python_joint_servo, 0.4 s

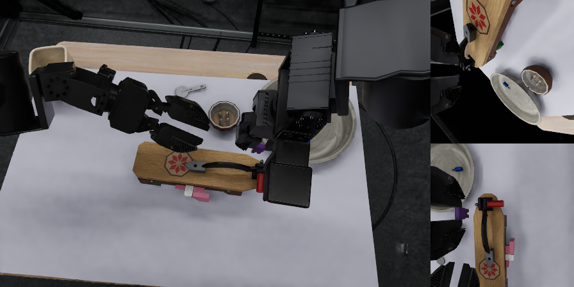R joints -124 -35 117 -113 -6 -13 63, 404 -40 208, 12 10 -99, 5 99 10, 19. L joints -109 47 -140 -84 -142 49 28, 434 72 182, -8 -87 -49, 72 -39 57, 18. Camera 155 21 759, 41 3 -91, 7 -100 0
right.servo_j([-2.159, -0.602, 2.048, -1.967, -0.108, -0.231, 1.106])
right.gripper.move(0.019)
left.servo_j([-1.909, 0.828, -2.436, -1.474, -2.480, 0.861, 0.495])
left.gripper.move(0.018)

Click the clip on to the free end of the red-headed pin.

right.servo_j([-2.113, -0.539, 2.037, -1.832, -0.188, -0.353, 1.225])
right.gripper.move(0.000)
left.servo_j([-2.076, 0.923, -2.460, -1.709, -2.729, 0.637, 0.426])
left.gripper.move(0.004)
